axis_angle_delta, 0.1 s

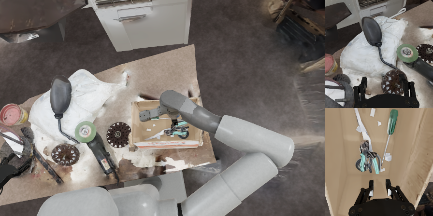R 341 -233 179, 1 -2 -100, 100 1 1, 27. L 262 425 275, 76 -31 -58, -39 -92 -2, 72. Camera 170 -211 1054, 25 3 -97, -15 -99 -7

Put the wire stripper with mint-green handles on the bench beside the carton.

right position: -2.1 1.9 -5.1; rotation: 0.70 0.07 -0.71 2.7; gripper: 4.2
